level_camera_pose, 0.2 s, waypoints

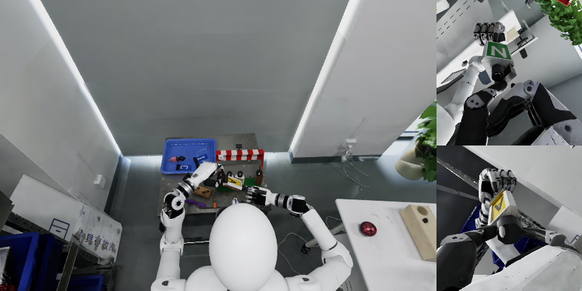R 110 914 483, -90 -40 14, -27 80 54, 28, tips -5 111 212, -5 156 204, -15 117 145, -33 120 143, -51 125 142. L 20 842 500, 95 28 -12, 26 -53 81, 5, tips 85 111 174, 85 149 178, 74 120 126, 90 121 117, 107 125 111. Camera 1117, 0 78 63, 100 0 0
R528728371410460514473580554028t500500500i500500500m500500500r500500500l500500500 L505711375595528488526447581005t500500500i500500500m500500500r500500500l500500500

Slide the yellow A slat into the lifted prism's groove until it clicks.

R528728371409460513472580553000 L505711375595528488526447581004
